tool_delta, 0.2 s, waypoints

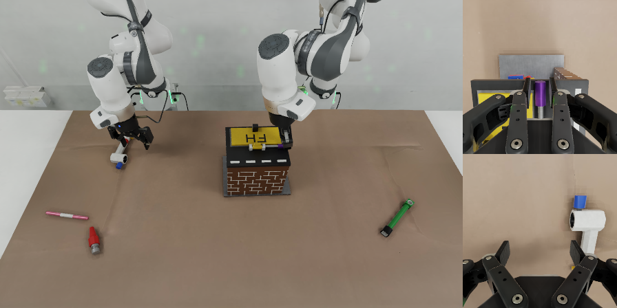R -344 793 631, 2 100 -3, -99 2 16, 84. L 177 664 546, 25 97 -1, 3 -2 -100, 27. Camera 876, 1 80 60, 100 -1 0

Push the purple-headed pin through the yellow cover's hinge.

R500500500500500500499 L512501505499485501501
